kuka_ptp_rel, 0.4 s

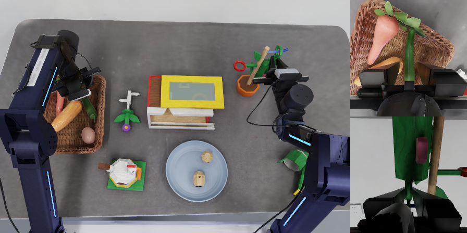R joints -8 111 54 59 -11 0, 538 -332 185, 100 7 1, -7 100 0, 13. L joints -1 131 123 -76 -1 148, 468 298 78, 5 2 -100, 51 -86 1, 33. Camera 11 10 865, 43 -3 -90, 0 -100 4

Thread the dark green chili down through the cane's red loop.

R: PTP_REL {A1 0.01, A2 0.42, A3 -0.30, A4 0.72, A5 0.02, A6 0.00}
R: GRIP(0.0)
L: GRIP(34.1)
